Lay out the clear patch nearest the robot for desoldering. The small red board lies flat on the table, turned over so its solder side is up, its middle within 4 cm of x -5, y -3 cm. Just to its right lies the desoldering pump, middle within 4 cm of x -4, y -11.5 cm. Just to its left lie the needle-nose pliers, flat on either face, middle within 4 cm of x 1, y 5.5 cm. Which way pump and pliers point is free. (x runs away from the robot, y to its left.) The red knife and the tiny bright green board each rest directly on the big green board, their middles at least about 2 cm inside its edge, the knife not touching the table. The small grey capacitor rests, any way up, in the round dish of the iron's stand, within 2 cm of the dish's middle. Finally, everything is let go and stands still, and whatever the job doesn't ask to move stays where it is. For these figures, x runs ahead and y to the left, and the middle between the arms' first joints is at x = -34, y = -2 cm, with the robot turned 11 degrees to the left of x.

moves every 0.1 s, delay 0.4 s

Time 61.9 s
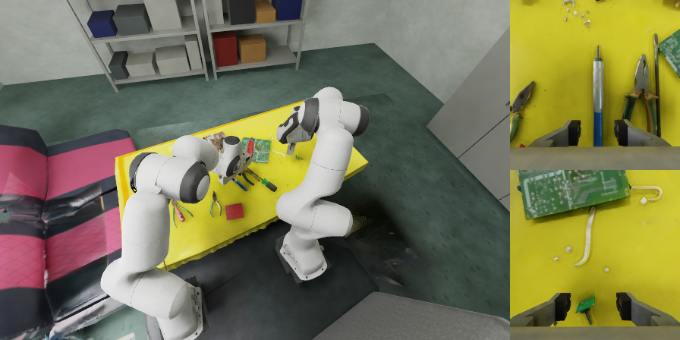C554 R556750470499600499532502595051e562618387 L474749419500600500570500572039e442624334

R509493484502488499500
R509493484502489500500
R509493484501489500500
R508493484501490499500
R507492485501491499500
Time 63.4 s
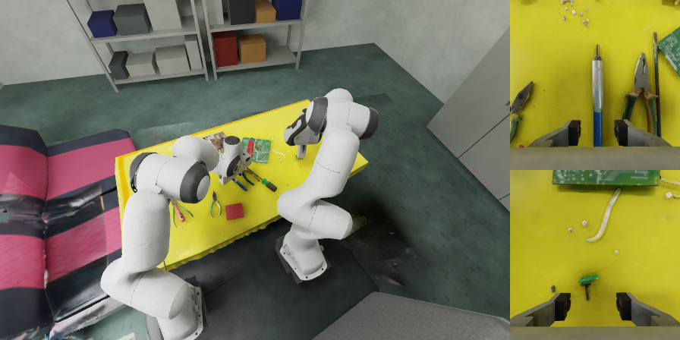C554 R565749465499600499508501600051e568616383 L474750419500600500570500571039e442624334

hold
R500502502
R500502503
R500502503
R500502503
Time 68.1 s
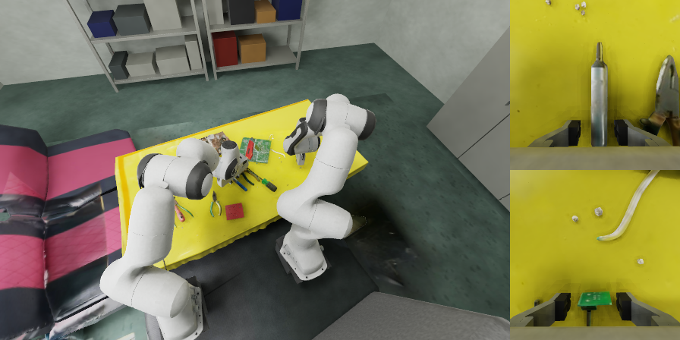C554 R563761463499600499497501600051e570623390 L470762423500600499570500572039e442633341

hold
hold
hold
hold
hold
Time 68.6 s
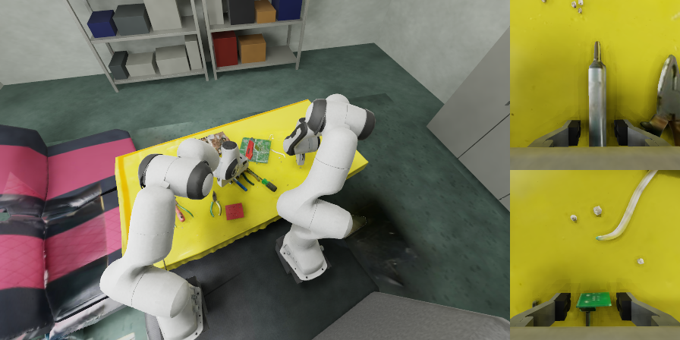C554 R563762463499600500497500600051e569623390 L470763424500600500570500571039e442634341

R500500500500500500460 L501500499500501500461
R500500500500500500460 L501500500500501500461
R500500500500500500464 L501500500500501500476
R500500500500500500468 L501500500500500500490
R500500500500500500468 L501500499500500500490
R500500500500500500468 L501500499500500500490
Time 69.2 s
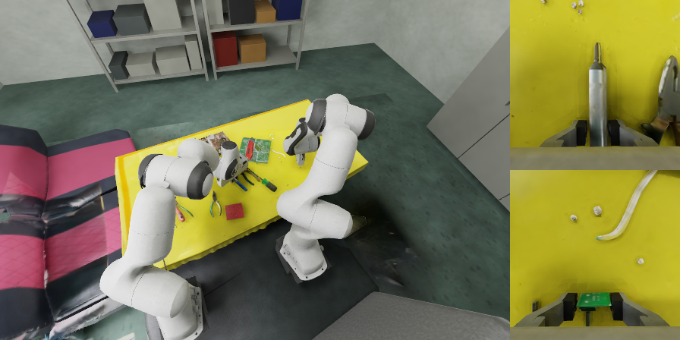C554 R563762463499600500497500600033e569623390 L470763424500600500571500571011e442634341

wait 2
R498486500 L501487498500501500490
R496473501 L502473497
R489462501 L505463490500504501490
R482454500 L508454482499507501490
R471459499 L512460469499512501490
R463469497 L515469457498516501490
R458481495 L516480449498518501490
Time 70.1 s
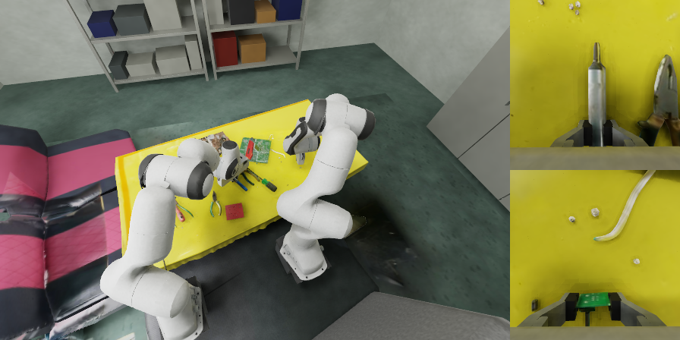C554 R562759465500600501496499600033e568622389 L471761425501600501571499570011e442632340

R454490495 L516487446498519502490
R453494496497501501490 L516490448500519502490
R454494498497501501490 L516490450501520502490
R455494501 L515490451501520501490
R456495503 L515489451501520501490
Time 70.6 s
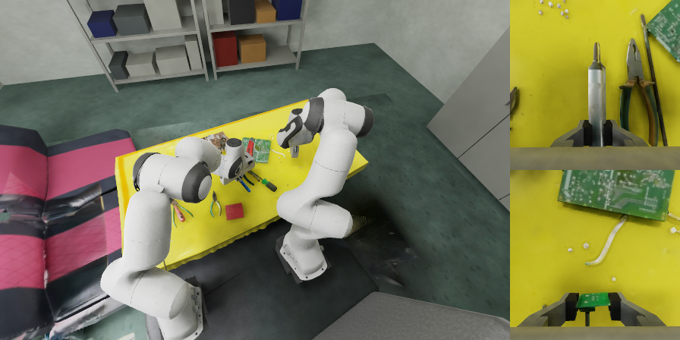C554 R550750468500600502496498600033e563618386 L479752415501600499582500557011e443625334

R456496504 L514492452501519501490
R455498505498501502490 L514494453502518501490
R455499506498501502490 L513502455502515501490
R455500506497501502490 L512509458501512501490
R455501506497502501490 L506515467501508501490
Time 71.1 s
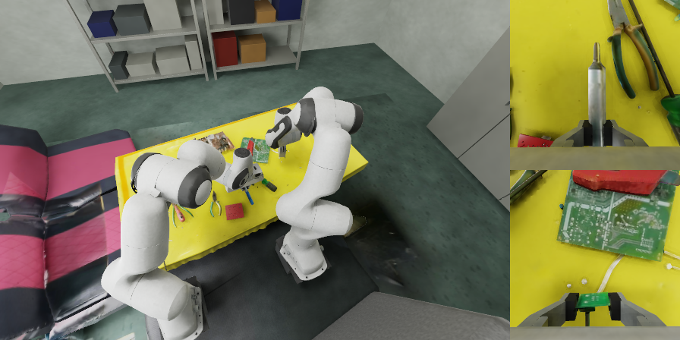C554 R533749469501600502496498600033e556618388 L488753400501600498593500536011e445621330

R454502507497502501490 L501519477501505501490
R455507507497501501490 L497518487501503501490
R456511507497501501490 L495517494
R469518505497501501490 L495511497
R480524504 L496505498
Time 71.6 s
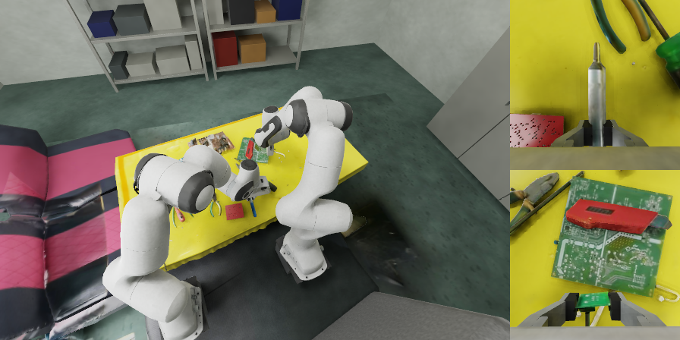C554 R516749471501600502496498600033e550621391 L494757387501600498597500523011e448620328

R492523503 L497501499502501501522
R499519503 L498499499502501501522
R501511504 L498498499502500501521
R501504504 L498499499
R500499503500500500517 L498484498
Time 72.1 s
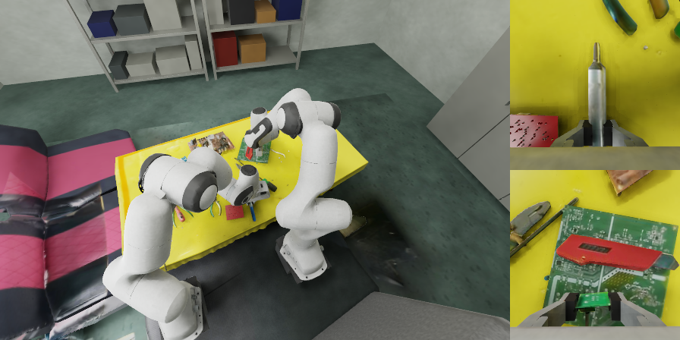C554 R504755472500600500497500600033e545625395 L494762386501600498597500522011e449622329

R499497502501500500517 L498470497
R499497501500499500517 L492457495
R499498500 L486447491
R501484499 L477445485499497501500
R502470498 L469447481498497501500
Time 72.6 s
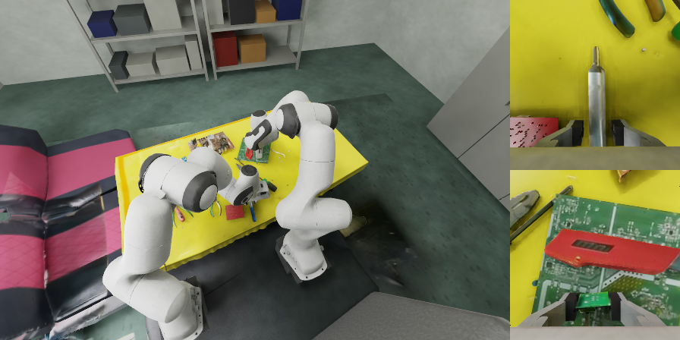C554 R505758473500600500497500600045e544628397 L494761387501600500598499521032e448620328

R511467493500507500500 L461454477497496500500
R520468487499515500500 L456461475497496500500
R530477478498522501500 L453466473497497499500
R537486471497526501500 L452469472497498499500
R541492467498528502500 L453470472497498499500
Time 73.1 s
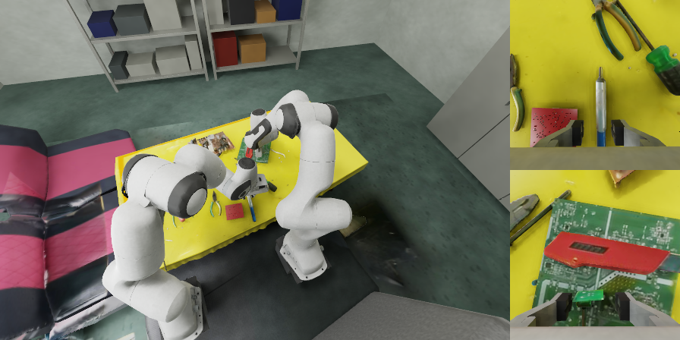C554 R504754475500600501498499600049e545627396 L489745387499600502597500524032e443612319

R541494467499529502500 L453470472497499499500
R540494467499529502500 L454470472498499499500
R539493467499530502500 L454470472498499499500
R538492468499530502482 L454470472498498500540
R538492468500530502482 L454470472498498500540
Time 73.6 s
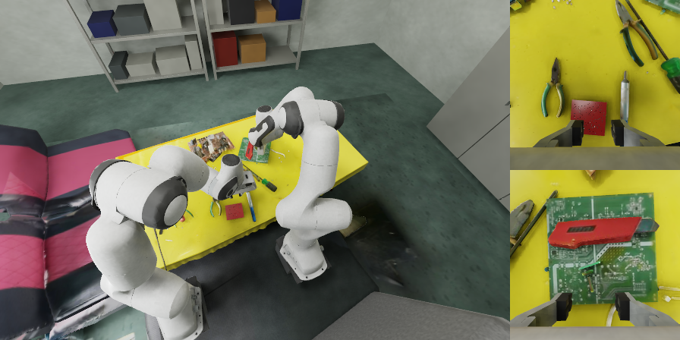C554 R515750471501600501527499596049e546621391 L473736382499600502596500528032e435604308

R538492468500530502493 L454470473498498499534
R538492468500529502509 L454470473498498499513
R538492468500529502500 L453471473498498499505
R538492468500530502500 L454472473
R538492469500530502500 L454472473499498498500
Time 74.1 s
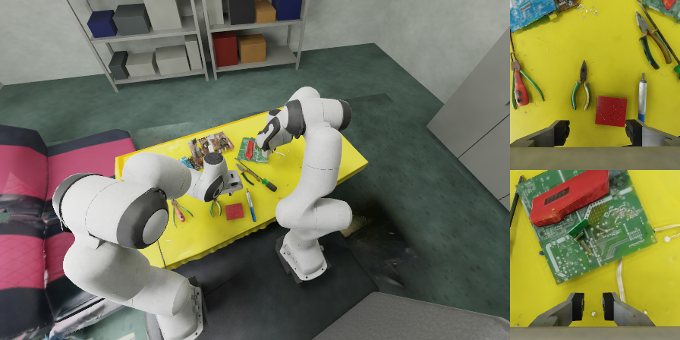C554 R529750464501600501560499580030e549616386 L458727377498600501595501530074e429598295

R537493469500530502500 L455472472
R537493469500530502500 L456473472499498498500
R536493468500530502500 L457473472499498498500
R535495469500530502500 L457473472
R535497469500530502500 L457473472499499498500
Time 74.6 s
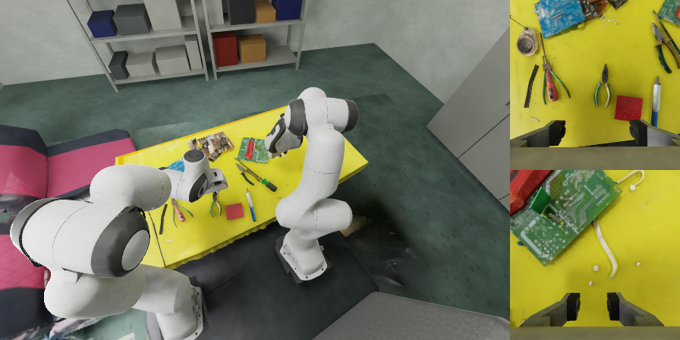C554 R542749457502600500584498554030e551613382 L442719372497600501594502533075e424596280

R534502469500528502500 L456474472
R534507470501526502500 L456474472500499499500
R533515470501523502500 L456475472
R533522471500520502500 L456475472500499500500
R523518477500514502500 L457476472
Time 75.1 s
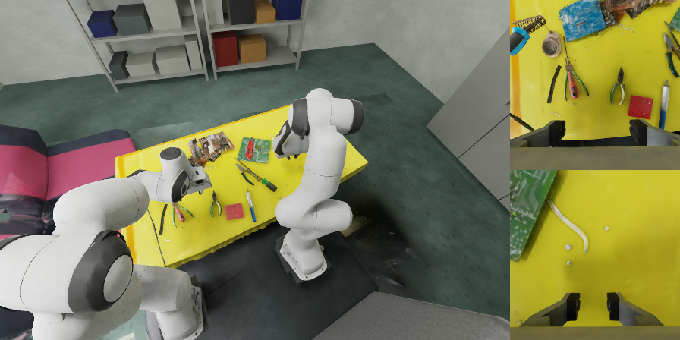C554 R554750451502600500597498524030e553610379 L428711367499600501593501536075e421596267

R513514483500509502500 L457476473
R504508489500506502500 L458476473499500500500
R500504491500504502500 L458476473499500500500
R499502492500503502500 L461477475499499500500
R499502492500503502500 L465478478
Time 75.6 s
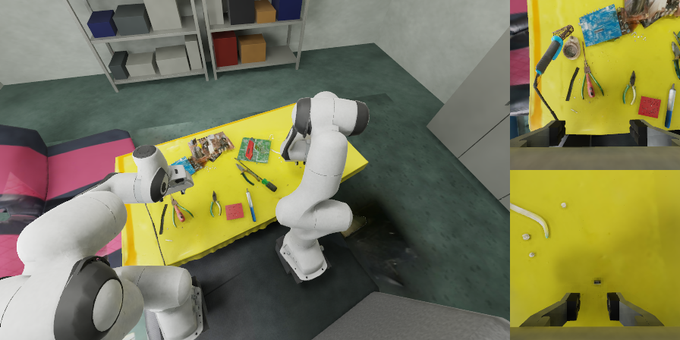C554 R566755444502600501600498501030e556611379 L411701362499600501592500539075e420598254

R499502492 L471481481
R499501494 L481486485
R500500496 L485488486
R501499498 L487490487
R501498500 L487490487499501500500
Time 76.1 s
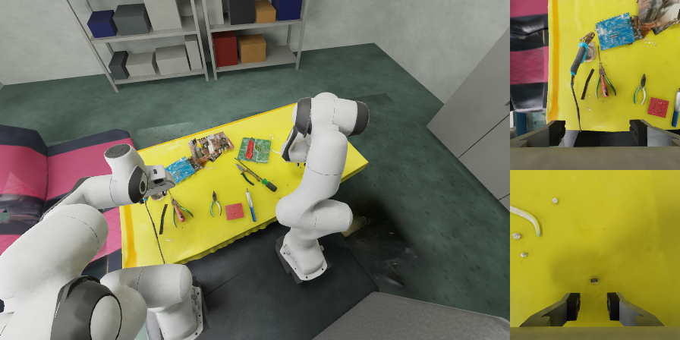C554 R566756442501600501600499497030e556612380 L396694356499600501591500542075e421601246

R501498501 L487490487
R500498501 L488490487
R500498501 L489490487
R500498501 L489490487
R500498501 L490491487
